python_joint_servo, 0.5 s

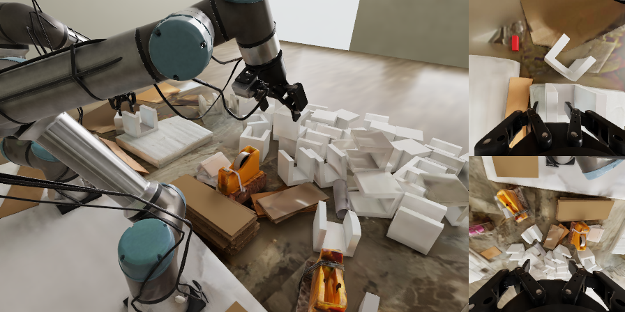R joints 45 -127 111 -95 -71 -42, 373 -364 485, 48 -1 -88, -1 100 -2, 87. L joints 115 -77 109 -121 -92 112, 420 637 172, 0 -5 -100, 100 6 0, 63. Camera -148 -710 754, 61 59 -54, 70 -72 0
right.servo_j([0.790, -2.218, 1.932, -1.667, -1.236, -0.730])
right.gripper.move(0.087)
left.servo_j([2.009, -1.349, 1.907, -2.107, -1.611, 1.953])
left.gripper.move(0.063)

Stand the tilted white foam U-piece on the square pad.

left.servo_j([1.872, -1.417, 1.836, -1.975, -1.603, 1.955])
